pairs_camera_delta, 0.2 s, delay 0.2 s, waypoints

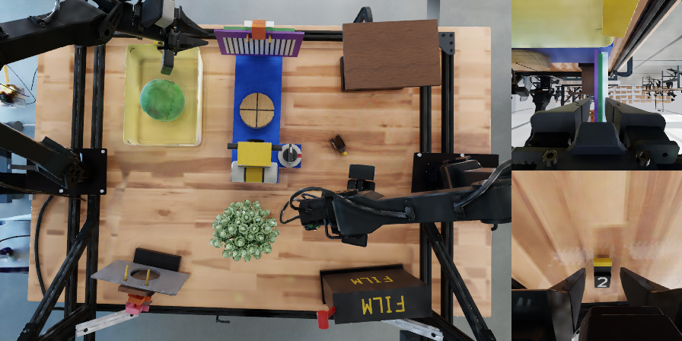R 262 82 688, 41 8 91, 12 -99 3, 38. L -118 -297 622, 90 5 43, 4 -100 3, 14. Camera 737, -2 -3 -100

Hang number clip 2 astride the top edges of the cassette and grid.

R: position x=+9 y=+1 z=+15 rotation rx=+0.0 ry=+0.3 rz=-0.2 grip=+1 | L: position x=+0 y=+0 z=+1 rotation rx=+0.0 ry=+0.1 rz=-0.6 grip=-1
